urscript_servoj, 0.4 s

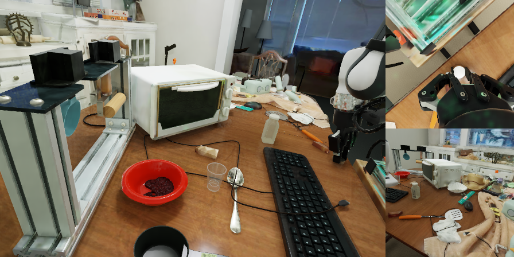R joints -21 7 -20 -168 7 164 -9, 185 -188 17, -18 13 -97, 64 77 -2, 37. Camera 461 560 374, 28 -85 -45, -93 -36 10
servoj([-0.3694, 0.1295, -0.3510, -2.9399, 0.1168, 2.8548, -0.1556])
rq_move(147)

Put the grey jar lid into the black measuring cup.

servoj([-0.3012, -0.2610, -0.3480, -2.9458, -0.1070, 2.5032, 0.1524])
rq_move(253)
